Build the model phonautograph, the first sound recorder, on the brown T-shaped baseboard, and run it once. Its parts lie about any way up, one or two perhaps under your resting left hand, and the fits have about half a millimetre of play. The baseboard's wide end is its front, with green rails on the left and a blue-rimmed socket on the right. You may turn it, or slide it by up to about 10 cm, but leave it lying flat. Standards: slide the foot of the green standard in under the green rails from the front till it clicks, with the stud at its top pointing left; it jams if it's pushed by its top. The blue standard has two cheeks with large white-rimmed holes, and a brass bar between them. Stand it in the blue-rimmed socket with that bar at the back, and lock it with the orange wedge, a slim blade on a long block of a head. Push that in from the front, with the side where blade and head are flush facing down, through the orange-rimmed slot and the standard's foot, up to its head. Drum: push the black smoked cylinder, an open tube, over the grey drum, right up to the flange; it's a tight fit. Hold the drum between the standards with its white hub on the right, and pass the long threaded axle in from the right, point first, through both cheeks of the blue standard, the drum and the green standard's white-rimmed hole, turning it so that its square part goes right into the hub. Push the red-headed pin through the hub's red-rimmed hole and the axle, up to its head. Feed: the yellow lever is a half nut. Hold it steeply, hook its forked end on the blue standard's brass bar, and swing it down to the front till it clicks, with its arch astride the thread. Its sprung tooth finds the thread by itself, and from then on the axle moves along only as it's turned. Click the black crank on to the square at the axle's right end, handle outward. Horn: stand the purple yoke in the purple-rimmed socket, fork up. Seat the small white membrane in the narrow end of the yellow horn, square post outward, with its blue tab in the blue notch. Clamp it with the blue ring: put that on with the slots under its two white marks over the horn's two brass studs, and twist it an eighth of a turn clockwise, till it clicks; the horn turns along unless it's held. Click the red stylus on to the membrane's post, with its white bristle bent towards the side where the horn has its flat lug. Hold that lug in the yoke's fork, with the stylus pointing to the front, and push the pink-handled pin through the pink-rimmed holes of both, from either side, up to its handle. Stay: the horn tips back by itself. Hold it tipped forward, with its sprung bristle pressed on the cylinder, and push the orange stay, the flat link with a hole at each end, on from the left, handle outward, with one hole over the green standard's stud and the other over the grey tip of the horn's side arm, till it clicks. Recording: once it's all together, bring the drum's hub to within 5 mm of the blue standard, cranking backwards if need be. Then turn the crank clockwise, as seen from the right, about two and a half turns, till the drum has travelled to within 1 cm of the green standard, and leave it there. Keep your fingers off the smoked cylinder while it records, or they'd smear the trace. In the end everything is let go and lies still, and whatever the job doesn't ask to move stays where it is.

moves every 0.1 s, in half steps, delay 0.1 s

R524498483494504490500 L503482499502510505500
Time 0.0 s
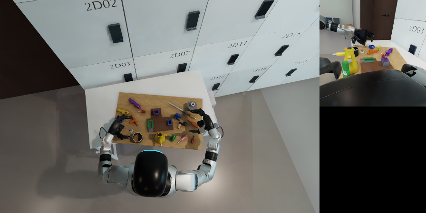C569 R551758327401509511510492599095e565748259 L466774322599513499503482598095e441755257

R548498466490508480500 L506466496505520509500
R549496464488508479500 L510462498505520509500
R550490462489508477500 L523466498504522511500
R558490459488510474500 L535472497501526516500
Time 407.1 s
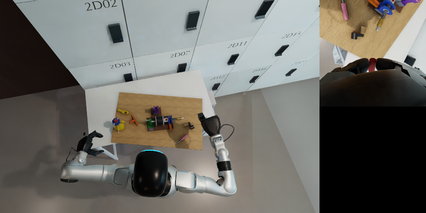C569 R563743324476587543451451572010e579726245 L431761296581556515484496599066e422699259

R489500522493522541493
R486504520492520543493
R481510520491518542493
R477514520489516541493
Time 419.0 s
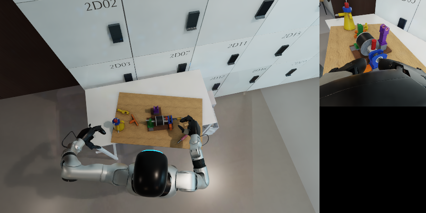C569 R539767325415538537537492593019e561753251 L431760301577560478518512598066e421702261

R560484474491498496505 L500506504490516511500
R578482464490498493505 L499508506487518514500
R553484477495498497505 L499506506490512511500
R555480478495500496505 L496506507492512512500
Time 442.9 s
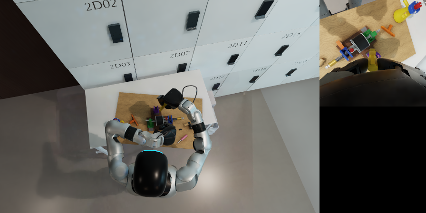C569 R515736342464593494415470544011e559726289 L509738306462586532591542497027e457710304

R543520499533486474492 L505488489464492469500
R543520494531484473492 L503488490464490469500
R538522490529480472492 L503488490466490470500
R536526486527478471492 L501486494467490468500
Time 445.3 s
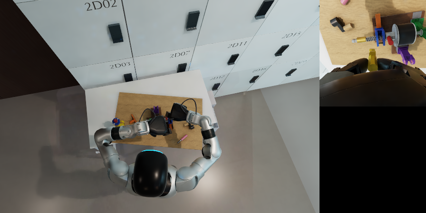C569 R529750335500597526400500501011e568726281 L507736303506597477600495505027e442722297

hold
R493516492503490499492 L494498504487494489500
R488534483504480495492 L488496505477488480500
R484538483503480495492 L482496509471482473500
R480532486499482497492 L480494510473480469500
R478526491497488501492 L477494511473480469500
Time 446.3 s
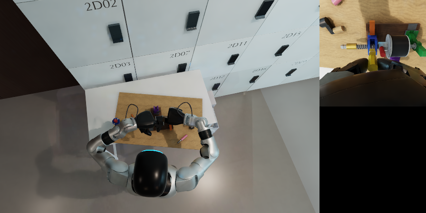C569 R524757332495596527401498488011e566729282 L500737307541579455590472533027e432730286

L462500515478474472500
L457504515480472472500
L455506516480470472500
L449506513483468476500
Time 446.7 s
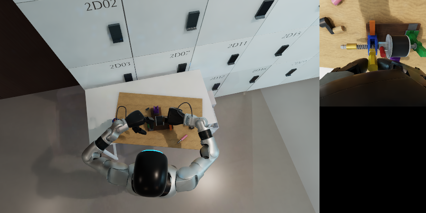C569 R524758332495596527401499488011e566729281 L492739309561564454577465553027e427732276

L446508511482468478500
L442510509486466480500
L438514508486464480500
L433516505486462484500
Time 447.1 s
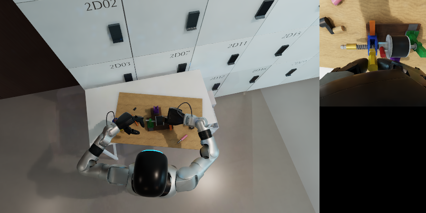C569 R524758332495596527401499488011e566729282 L482742311578550462558464573027e423733265

L429516503486462487500
L427516500489462490500
L427516495490462493500
L451508496494474495500
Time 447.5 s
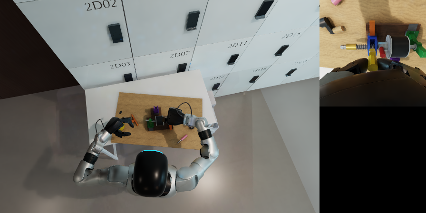C569 R524758332495596527401499487011e566729282 L469747311588542479536469588027e422731254

L450508493495474497500
L442514487493472501500
L447516485491474500500
L448512483492474503500
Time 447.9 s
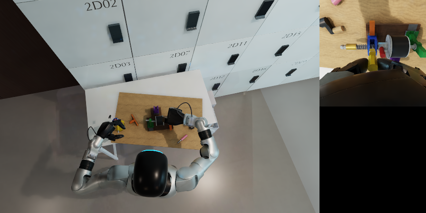C569 R524758332495596527401499487011e566729282 L459751309591541493519474595027e422730245

L441516480491472505500
L444518477491474505500
L442516478491476509500
L439520470488476512500
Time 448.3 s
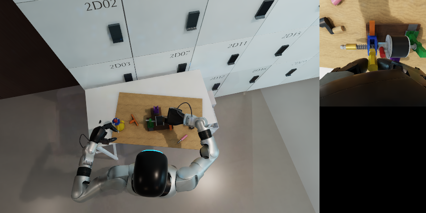C569 R524758332495596527401499487011e566729282 L449753306590542506503479598027e424728238

L442522469486478511500
L451520472486482511500
L460520474486486511500
L465520472487488509500
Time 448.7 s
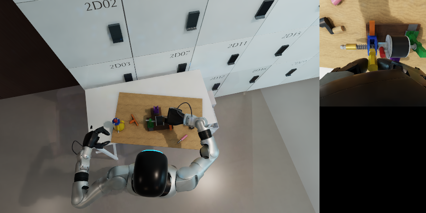C569 R524758332495596527401499487011e566729282 L440756302586548514492486599027e425727233

L469518476488490507500
L482512482491494505500
L486512484491498505500
L488514483489498504500
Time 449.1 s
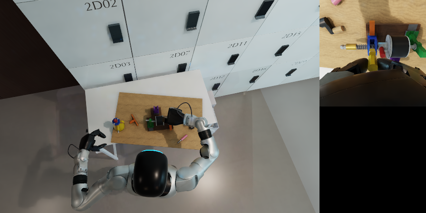C569 R524758332495596527401499487011e566729282 L435758300584552517487489599027e426726231

L486516482489498504500
L488514483489498504500
L488516483489498504500
L489514481489498504500
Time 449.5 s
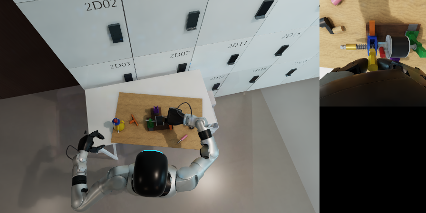C569 R524758332495596527401499487011e566729282 L433760298583554516485493599027e426725230

L492512485491498505500
L495508487494498504500
L498508490
L502506492
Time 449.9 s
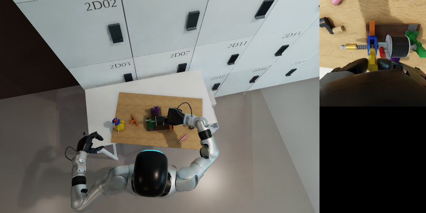C569 R524758332495596527401499487011e566729282 L431761297581556516484495599027e426725230

L502504492
L504504493
L503504495
hold
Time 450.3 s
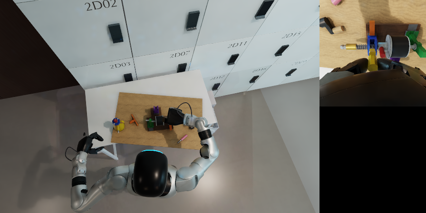C569 R524758332495596527401499487011e566729281 L431761296581556516484496599027e426725230

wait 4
R500500500502500501492
R500500500505500503492
R499498502510500503492
R503496504512502503492
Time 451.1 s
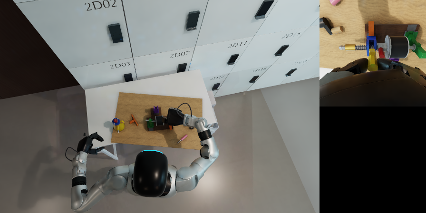C569 R524758332494596528401498487011e566730281 L432762296581557515484497599027e426724230

R505494504513502502492
R505496504513504502492
R503500508508502502492
R504504511
